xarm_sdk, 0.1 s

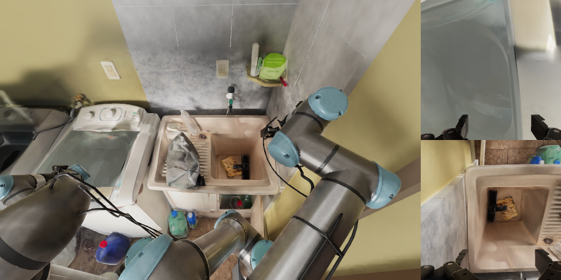R 379 -265 854, 46 3 -89, 0 100 4, 88. L 296 689 618, 52 13 -84, -85 11 -51, 83. Camera -75 -32 1354, 66 4 -75, 4 -100 -2
right.set_servo_cartesian([379.5, -265.1, 854.2, 177.7, 27.7, 179.1])
right.set_gripper_position(850)
left.set_servo_cartesian([295.5, 689.5, 617.6, -148.8, 9.6, -91.2])
left.set_gripper_position(806)

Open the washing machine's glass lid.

left.set_servo_cartesian([220.1, 708.5, 574.7, -130.1, 1.4, -77.1])
left.set_gripper_position(850)
